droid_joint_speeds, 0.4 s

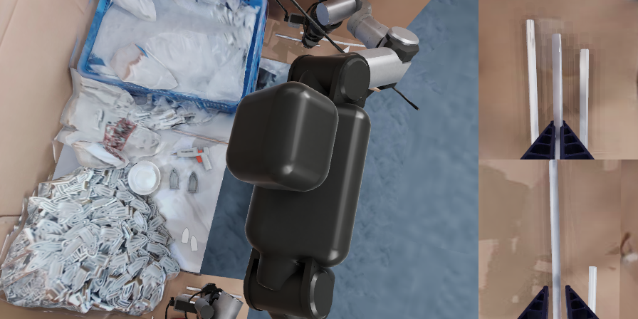R joints 41 -36 -32 -86 -71 52 -141, 18 -600 23, 31 -11 -94, -4 -99 10, 16. L joints 33 45 -3 -121 26 58 70, 169 395 15, 31 8 -95, 6 -100 -7, 6. Camera 108 105 1252, 4 -16 -99, -98 -22 0

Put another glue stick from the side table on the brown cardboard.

[0.01, -0.09, 0.13, 0.06, -0.08, -0.13, 0.01, 0.84, -0.02, -0.01, -0.02, 0.04, -0.01, -0.02, 0.01, 1.00]
